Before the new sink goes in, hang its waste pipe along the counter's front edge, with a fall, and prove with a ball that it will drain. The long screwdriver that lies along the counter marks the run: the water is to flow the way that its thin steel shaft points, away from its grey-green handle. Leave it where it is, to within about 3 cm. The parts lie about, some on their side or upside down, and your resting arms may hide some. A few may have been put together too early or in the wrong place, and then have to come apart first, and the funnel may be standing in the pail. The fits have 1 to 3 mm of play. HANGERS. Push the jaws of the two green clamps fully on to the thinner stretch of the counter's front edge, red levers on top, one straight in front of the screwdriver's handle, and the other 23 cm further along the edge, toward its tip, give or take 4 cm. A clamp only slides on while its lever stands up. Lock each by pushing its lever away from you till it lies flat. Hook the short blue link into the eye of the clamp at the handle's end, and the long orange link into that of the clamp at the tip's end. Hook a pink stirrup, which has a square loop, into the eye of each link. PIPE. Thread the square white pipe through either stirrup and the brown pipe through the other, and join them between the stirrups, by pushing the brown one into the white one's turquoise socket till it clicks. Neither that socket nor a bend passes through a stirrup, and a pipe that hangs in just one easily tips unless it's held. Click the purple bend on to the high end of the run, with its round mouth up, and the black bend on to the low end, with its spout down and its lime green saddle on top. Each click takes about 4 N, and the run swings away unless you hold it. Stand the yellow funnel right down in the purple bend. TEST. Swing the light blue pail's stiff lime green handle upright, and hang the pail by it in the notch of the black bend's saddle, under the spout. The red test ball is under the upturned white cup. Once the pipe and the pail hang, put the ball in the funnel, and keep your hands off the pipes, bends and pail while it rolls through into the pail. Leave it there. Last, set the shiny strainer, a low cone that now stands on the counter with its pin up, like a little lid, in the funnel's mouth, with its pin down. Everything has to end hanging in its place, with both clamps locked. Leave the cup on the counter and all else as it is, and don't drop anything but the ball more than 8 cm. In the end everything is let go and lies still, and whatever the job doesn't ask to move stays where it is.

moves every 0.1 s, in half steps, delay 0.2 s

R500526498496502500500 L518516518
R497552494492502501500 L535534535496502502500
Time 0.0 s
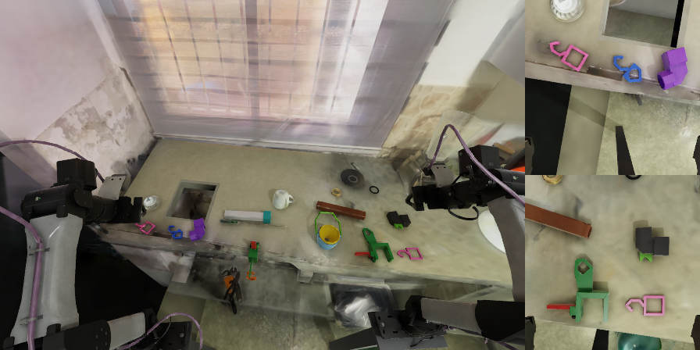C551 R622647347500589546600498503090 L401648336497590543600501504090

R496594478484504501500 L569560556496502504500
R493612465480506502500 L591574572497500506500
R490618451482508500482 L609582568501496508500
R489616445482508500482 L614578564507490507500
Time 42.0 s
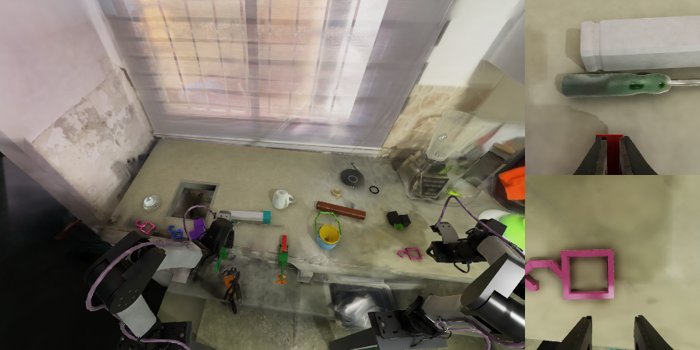C551 R652702328501593536600500499024 L462714357508570571599500488007

L461586429464504519500
L461586429464504519500
L461586429464504519500
L468564439469504515500
L473544448473504512500
L478518460479502510500
L485492471487502507500
L491466487490500503500
L497442506498498498500
L461426538493480491505
L419424556484462483505
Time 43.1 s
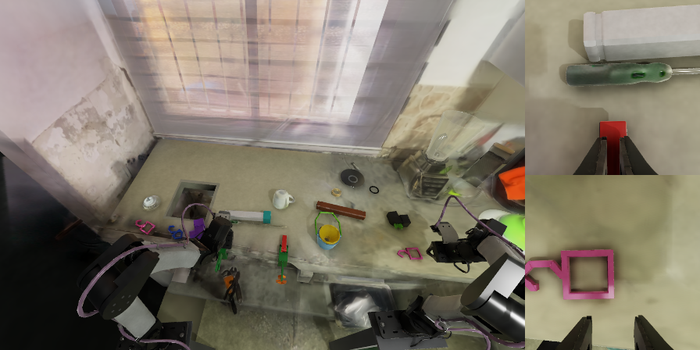C551 R652702328501593536600500499024 L462712355508573568599501487007

L370452546466444481515
L347480520452438478513
L348510482438438478518
L355528455427440474512
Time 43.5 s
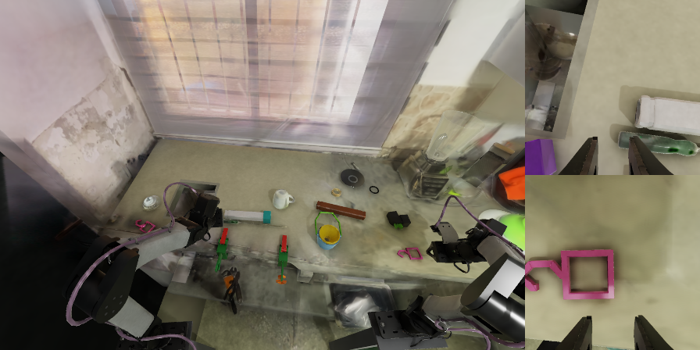C551 R652702328501593536600500499024 L448699369500574567599492509020

L377542431419444473518
L394550413413446470512
L419542401411448466518
L436532395408450462512
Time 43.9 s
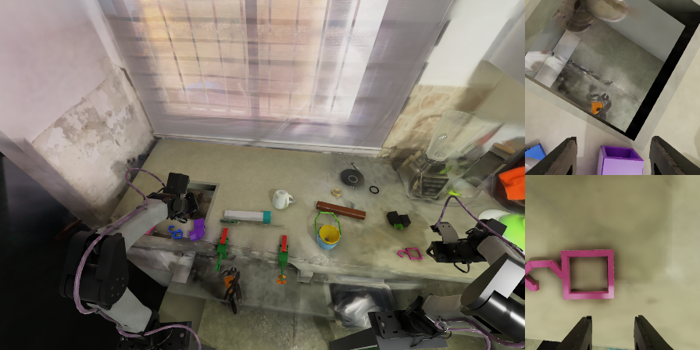C551 R652702328501593536600500499024 L421698370492591540587487548046

L461526401416456459506
L479524405422460459500
L502534415437470468500
L515540426451480474500
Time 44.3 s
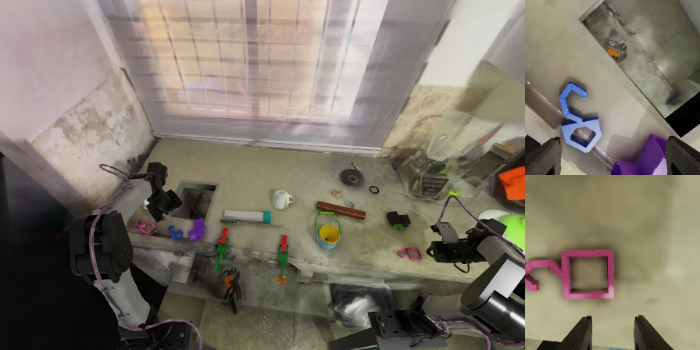C551 R652702328501593536600500499024 L409701364503600507571493570058

L523530440464488483500
L520516452475492488500
L514508459479494494500
L511504463482494496500
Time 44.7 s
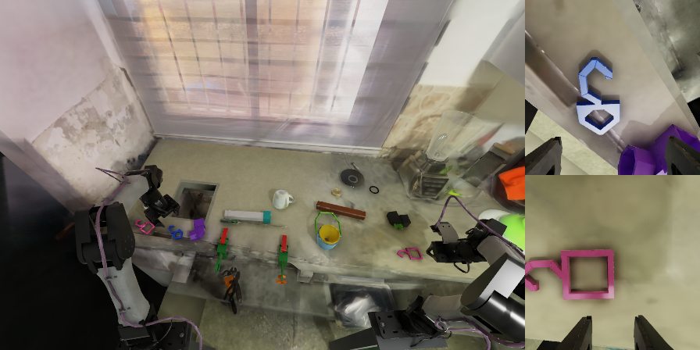C551 R652702328501593536600500499024 L409705360512599494565497576058

L509504463484496495500
L509504465484496495500
L509504467486496497500
L506506473488498497500
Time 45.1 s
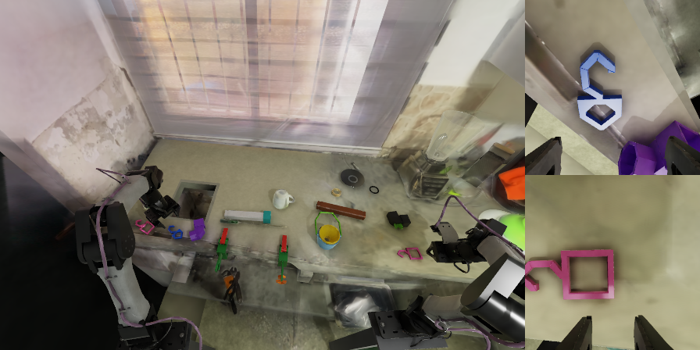C551 R652702328501593536600500499024 L410705358513599492564498577058

L504506482492500499500
L503504488
L501504494
hold
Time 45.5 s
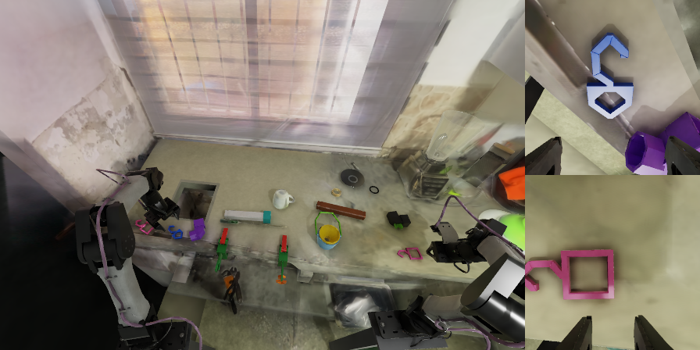C551 R652702328501593536600500499024 L411705356514598488563501577058

hold
hold
hold
L502520500500502500512
L504540498500502500512
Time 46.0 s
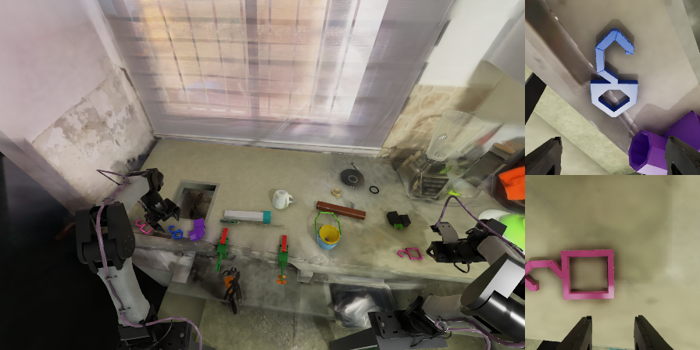C551 R652702328501593536600500499024 L411705355514598487563502577058

L506556499500502500507
L507560505
L505550514508504501500
L504540518510502501500
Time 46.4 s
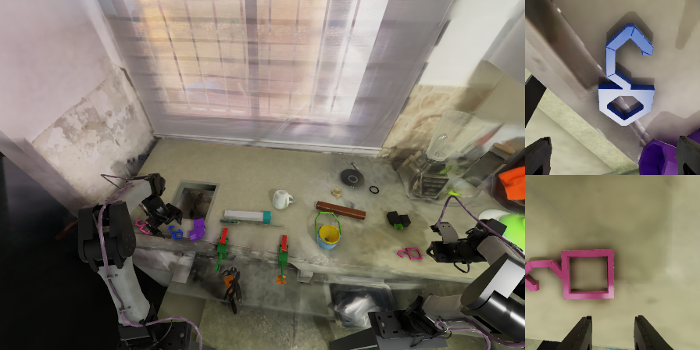C551 R652702328501593536600500499024 L411713351515597482563505577070

L504534520510502501500
L506532520510502501500
L505522516508502501500
L505512516506502501500
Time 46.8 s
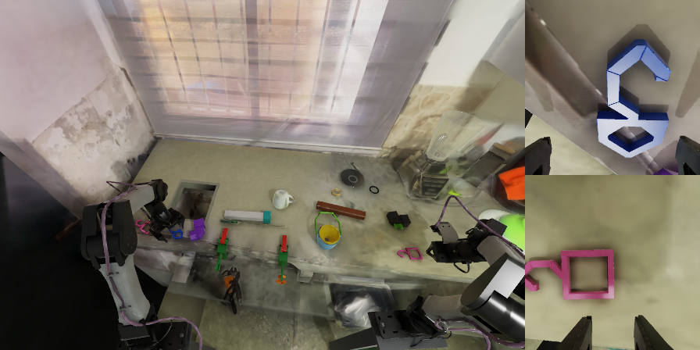C551 R652702328501593536600500499024 L411719351514598483563504577070

L504502518506502501500
L503500516506502501500
L503500516506502501500
L501500516506502501500
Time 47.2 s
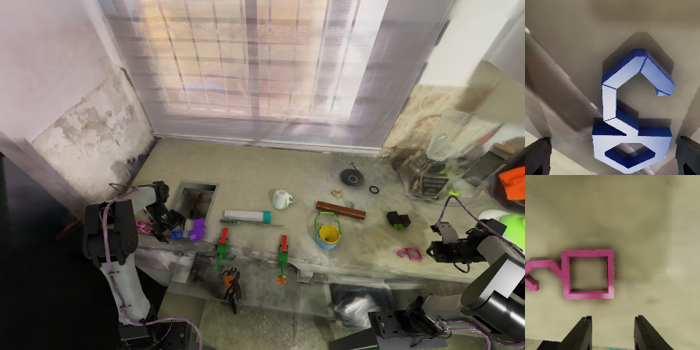C551 R652702328501593536600500499024 L412720351514598484564504577070

L501500514506502501500
L501498514
L499498510
L499498506
L498498502
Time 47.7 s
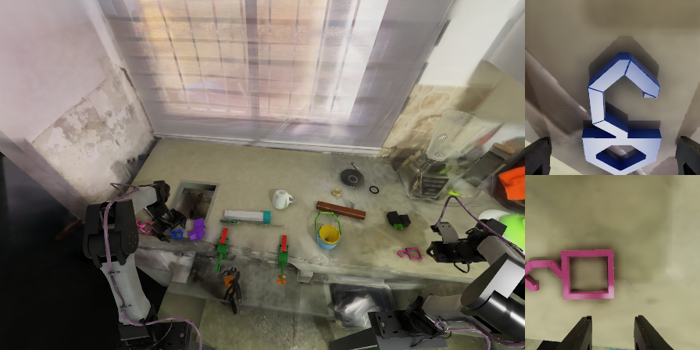C551 R652702328501593536600500499024 L412720353514598486564502576070

hold
hold
L498498500500500500460
L498498500500500500460
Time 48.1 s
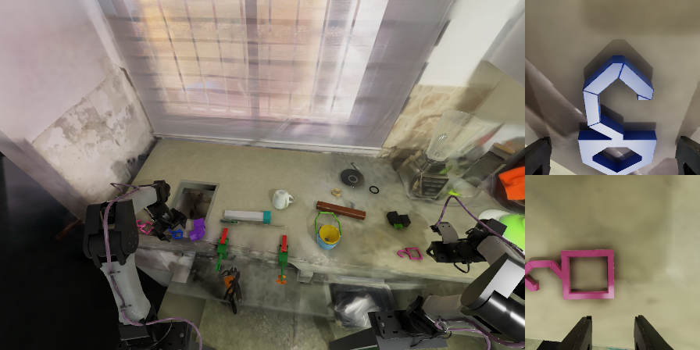C551 R652702328501593536600500499024 L412720353514598486564502576070

L498498500500500500478
L498498498500500500491
L500500498500500500491
L500500498500500500491
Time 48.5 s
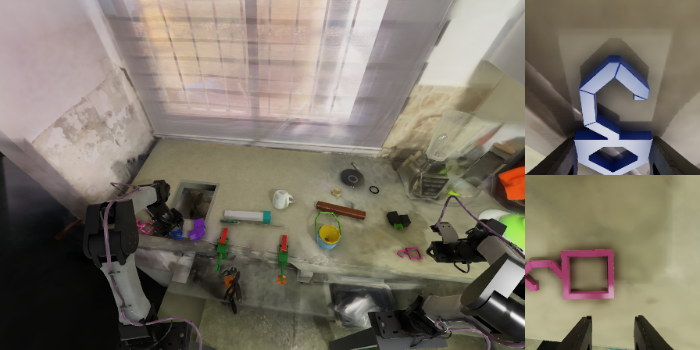C551 R652702328501593536600500499024 L412720353514598486564502576039

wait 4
L500474498
L500448498
L502416478497506510490
L506388457498512520490
L516420408500526544490
L522466369500538564490
L520528350507544578490
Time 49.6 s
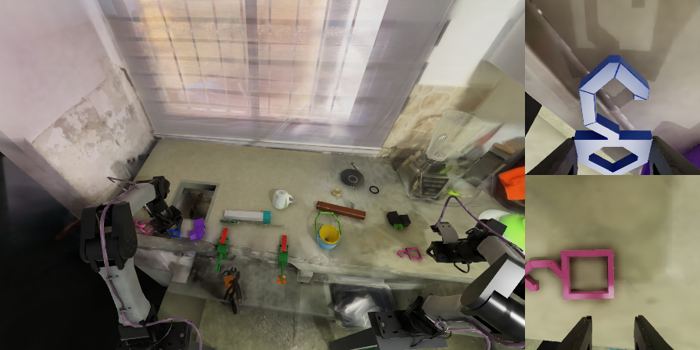C551 R652702328501593536600500499024 L413711351508599486567505574039

L511558375523546580490
L503558423551546572490
L507544463572548562490
L522522498588548542490
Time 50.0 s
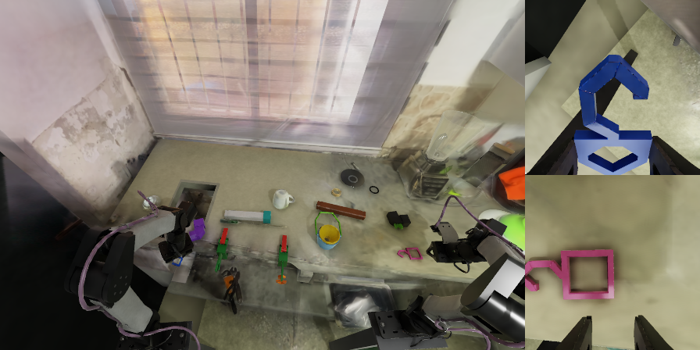C551 R652702328501593536600500499024 L420718319467594490582534547039

L538508517595550528490
L563490528599548509490
L585478530598550495490
L601474531585540482490
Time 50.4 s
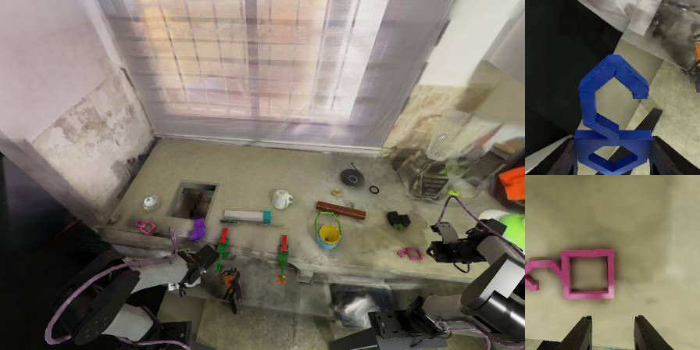C551 R652702328501593536600500499024 L424724313455582535589537528039

L607476526572532475490
L591494524550514477490
L566512516535502485490
L552518515523494488490
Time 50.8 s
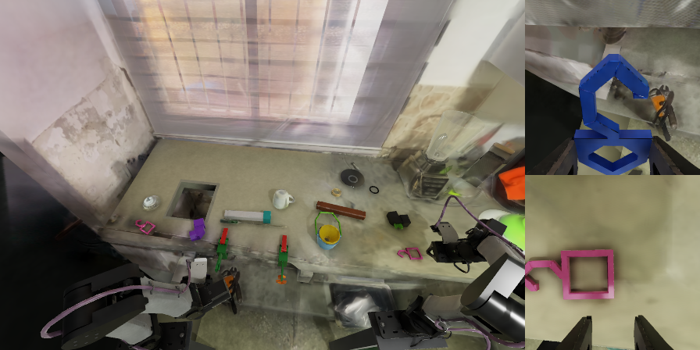C551 R652702328501593536600500499024 L440724314474568568596525513039

L549518514521492486490
L535506513517494488490
L517496511515496493490
L503486512514496495490
